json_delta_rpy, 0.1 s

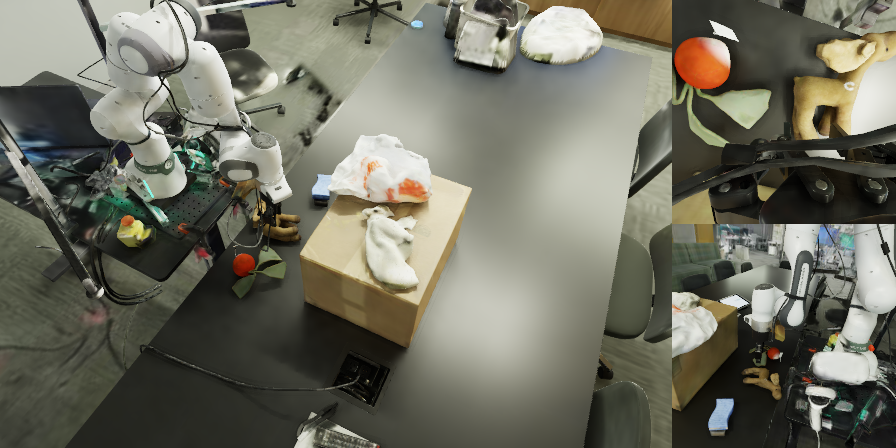R 381 97 119, 0 0 -100, -30 95 0, 50. Camera 1049 -654 1341, -31 53 -79, 86 50 0

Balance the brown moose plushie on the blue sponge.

{"arm": {"position": {"x": -0.3, "y": 0.1, "z": -2.6}}}
